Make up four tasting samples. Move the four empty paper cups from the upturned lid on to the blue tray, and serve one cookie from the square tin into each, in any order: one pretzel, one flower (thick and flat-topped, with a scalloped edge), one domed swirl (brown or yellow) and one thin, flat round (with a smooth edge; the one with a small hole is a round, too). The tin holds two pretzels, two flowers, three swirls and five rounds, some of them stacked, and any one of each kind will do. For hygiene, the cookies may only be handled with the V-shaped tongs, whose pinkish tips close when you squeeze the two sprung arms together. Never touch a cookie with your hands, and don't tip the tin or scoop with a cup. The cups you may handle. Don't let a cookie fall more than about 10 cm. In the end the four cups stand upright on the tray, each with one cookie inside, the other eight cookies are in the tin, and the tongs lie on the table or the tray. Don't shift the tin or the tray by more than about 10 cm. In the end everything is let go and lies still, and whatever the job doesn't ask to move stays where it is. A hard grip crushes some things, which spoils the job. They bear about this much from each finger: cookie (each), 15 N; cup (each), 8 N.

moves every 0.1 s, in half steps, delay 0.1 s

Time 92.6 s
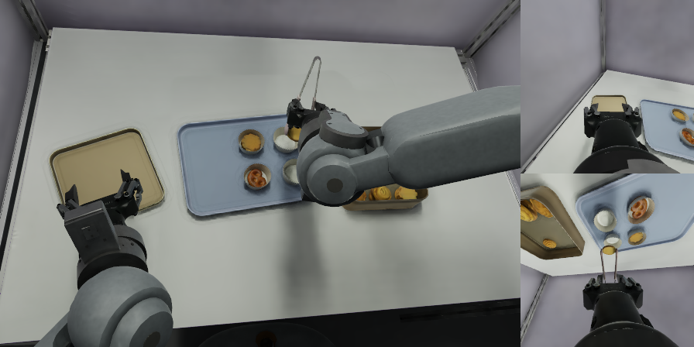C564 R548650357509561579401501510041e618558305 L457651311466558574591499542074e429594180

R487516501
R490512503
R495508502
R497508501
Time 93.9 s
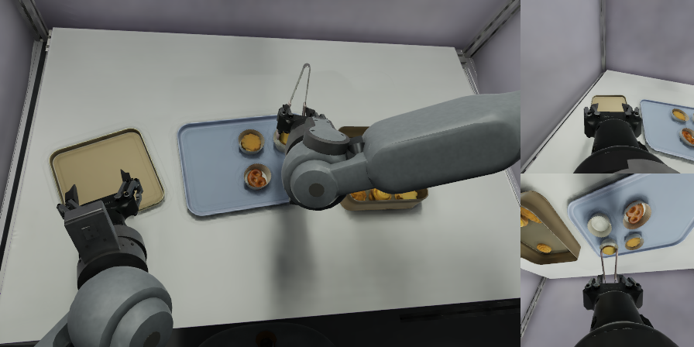C564 R545655357509561578401501510041e614562305 L457651311466558574591499542074e429594180

R500502500500500500506
hold
hold
hold
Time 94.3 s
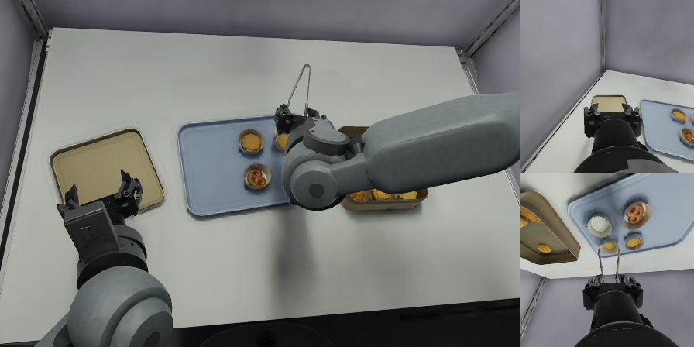C564 R545655357509561579401501510050e615561305 L457651311466558574591499542074e429594180

hold
R499500502500500500507
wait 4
R515486499
R532472499500502500500
R551468500500506500500
R558472499500506500500
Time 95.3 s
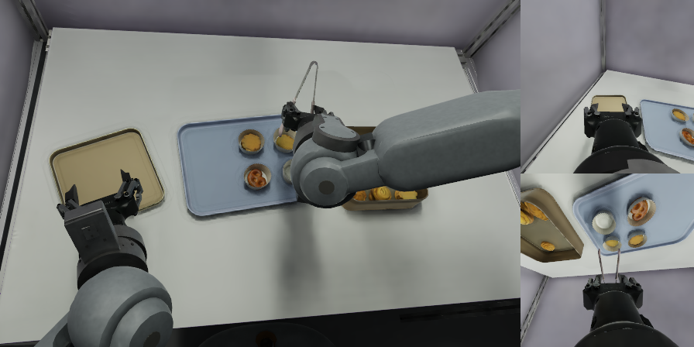C564 R550651357510561579401501512050e619559304 L457651311466558574591499542074e429594180

R565484497500506500500
R570492496500506500500
R572496497
R571496499500504500500
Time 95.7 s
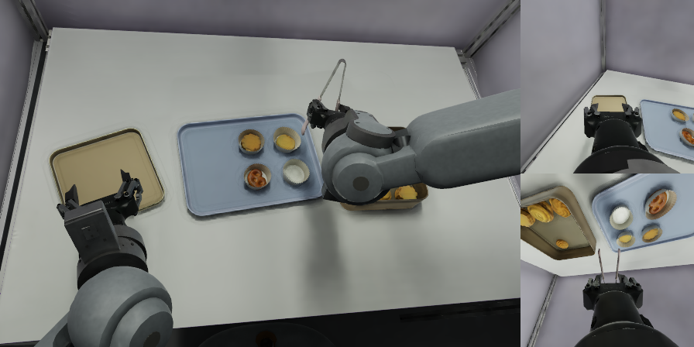C564 R563649357513561578401501516050e629555303 L457651311466558574591499542074e429594180

R572498497500506500500e547476488
R569498498500506500500e544476487
R569498498498506499500
R572498497498506499500
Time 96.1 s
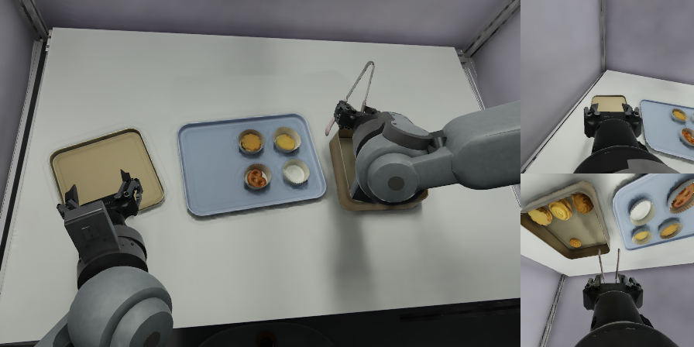C564 R577649357516561577402501520050e639552300 L457651311466558574591499542074e429594180

R572500497500506500500
R570500496
R570498496500506500500
R565498497500506500500
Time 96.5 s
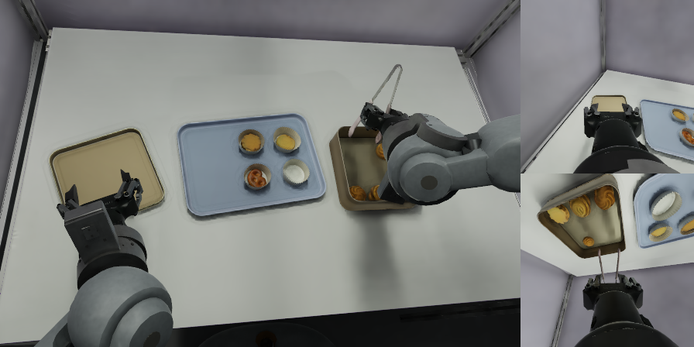C564 R591649357519561577403501523050e648550296 L457651311466558574591499542074e429594180

R539498498
R535500498e536506479
R535498498500502500500e538508478
R536500496
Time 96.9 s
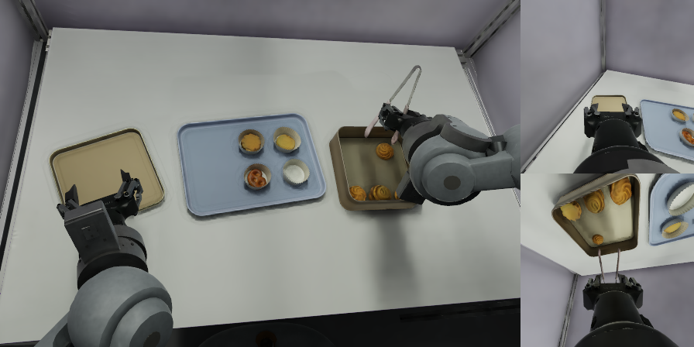C564 R599649357521561577403501525050e655549293 L457651311466558574591499542074e429594180

R525498497497502501500
R522498498
R522498500500502500500
R518500498
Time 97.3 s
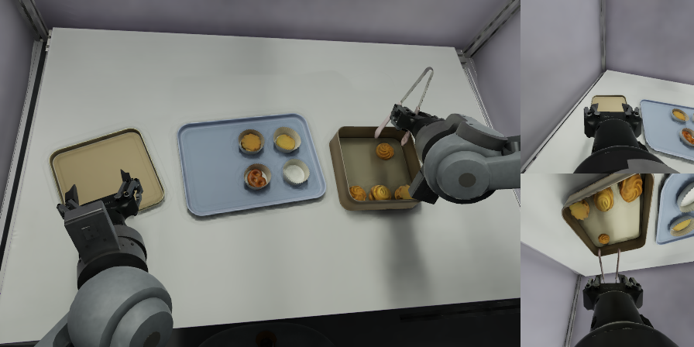C564 R604649357521562576403501526050e660550290 L457651311466558574591499542074e429594180

R509500499
R509498499e514512490
R511498500500502500500e517512489
R514502497
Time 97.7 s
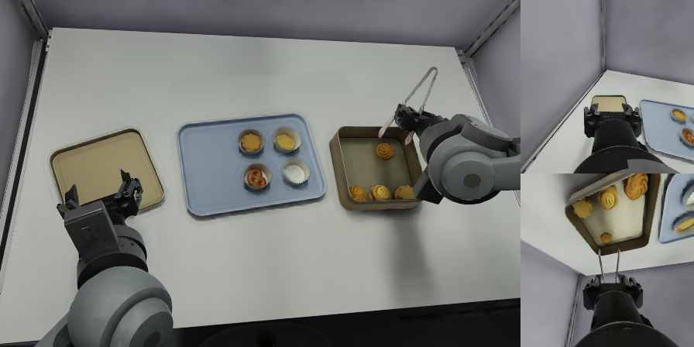C564 R606649357522561576404501527050e662550289 L457651311466558574591499542074e429594180

R511500498
R509498499
R505500498
hold
